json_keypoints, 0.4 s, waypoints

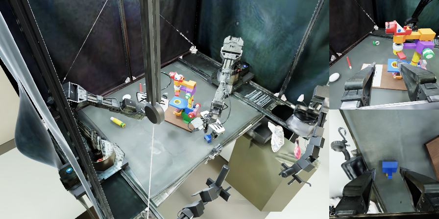R -244 -18 50, 0 12 -99, 97 -25 -3, 51. L 4 92 243, 44 -87 -22, -89 -45 1, 44. Camera -682 661 1017, 54 -46 -71, -66 -75 0
{"right": {"points": [-244.0, -32.0, 169.6, -277.8, -8.9, 51.4, -209.2, -26.9, 49.5]}, "left": {"points": [-47.7, 196.3, 269.6, -24.3, 77.1, 243.5, 33.3, 106.0, 242.9]}}

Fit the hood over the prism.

{"right": {"points": [-242.2, -32.9, 145.0, -273.9, -13.8, 25.4, -205.4, -32.6, 25.3]}, "left": {"points": [-47.6, 196.4, 269.6, -24.7, 76.9, 243.6, 33.7, 106.2, 242.8]}}
